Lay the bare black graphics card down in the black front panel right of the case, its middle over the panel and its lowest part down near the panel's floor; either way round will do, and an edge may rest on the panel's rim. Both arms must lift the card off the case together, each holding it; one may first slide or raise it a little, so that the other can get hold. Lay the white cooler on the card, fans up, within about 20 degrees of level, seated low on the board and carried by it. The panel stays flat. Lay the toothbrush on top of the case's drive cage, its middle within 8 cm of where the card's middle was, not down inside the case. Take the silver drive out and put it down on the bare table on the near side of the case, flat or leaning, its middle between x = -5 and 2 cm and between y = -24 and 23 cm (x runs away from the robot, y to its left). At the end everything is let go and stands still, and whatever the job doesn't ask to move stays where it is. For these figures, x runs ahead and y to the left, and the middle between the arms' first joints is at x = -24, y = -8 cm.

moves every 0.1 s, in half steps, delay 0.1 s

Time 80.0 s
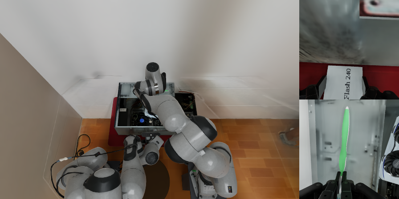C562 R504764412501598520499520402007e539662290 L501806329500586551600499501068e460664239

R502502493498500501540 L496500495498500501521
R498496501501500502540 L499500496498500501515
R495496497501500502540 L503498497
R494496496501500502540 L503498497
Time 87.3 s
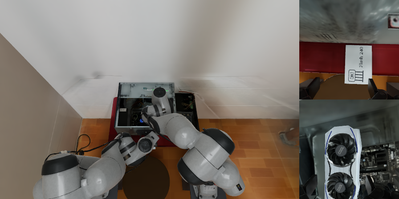C562 R515782374503599511478512403090e548653273 L493793316501597524600500499089e432646248

R502558525501500502500
R502556525
R502550525
R502534525
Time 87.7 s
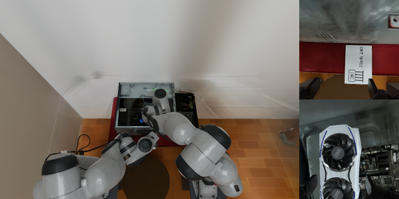C562 R515788374501600509477509403090e547654277 L493793316501597524600500499089e432646248

R499524523505498496500
R499518523505498496500
R499516523504498494500
R499514523506498494500
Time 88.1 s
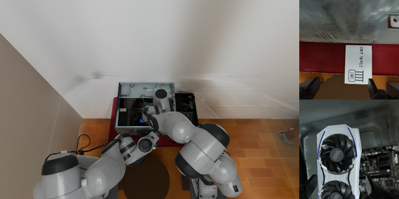C562 R515790374500600509477509403090e546654278 L493793316501597524600500499089e432646248

R499514523506498494500
R503514522504500494500
R506514517504500494500
R508510512
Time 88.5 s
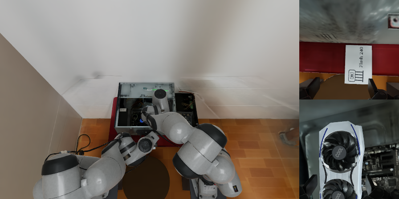C562 R515791376501599510478510403090e544656278 L493793316501597524600500499089e432646248

R504504507
R500500500
R497496497
R498494494
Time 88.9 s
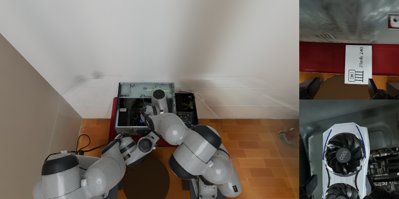C562 R516792378504599512478512403090e541658278 L493793316501597524600500499089e432646248

R498494494
R498496494
R498496494
R498496494
R498496494
R498496494
R497502492
R499508492
R499518492
R502524493
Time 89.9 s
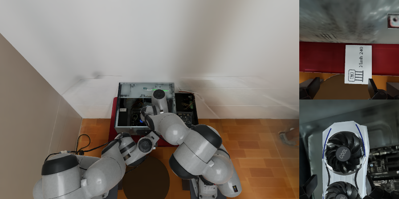C562 R515792378503599512478512403090e541658278 L493793316501597524600500499089e432646248

R502530493
R504534494
R506534498
R507534502
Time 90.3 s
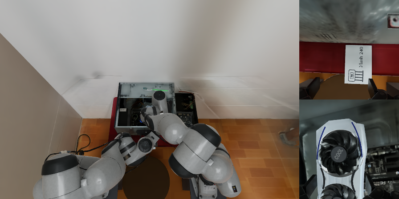C562 R514795376501599511477511403090e540658279 L493793316501597524600500499089e432646248

R508528504
R508524504
R508520504500498494500
R508518504500498494500
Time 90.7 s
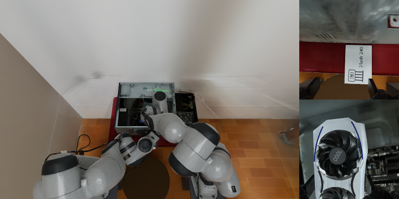C562 R514797376500599511477510403090e540659281 L493793316501597524600500499089e432646248

R508518504500498494500
R508518504500498494500
R506516504
R504512505
R500508506
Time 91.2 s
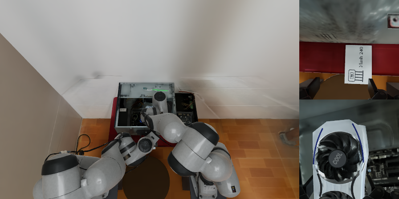C562 R515798376501599510478510403090e539659281 L493793316501597524600500499089e432646248

R498502507
R497498505
R497496503
R497496499
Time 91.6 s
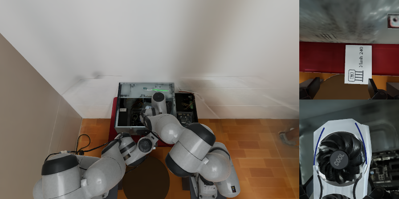C562 R515799377503599511479512403090e537661281 L493793316501597524600500499089e432646248

R499496496
R501496496
R500498494
R501496496
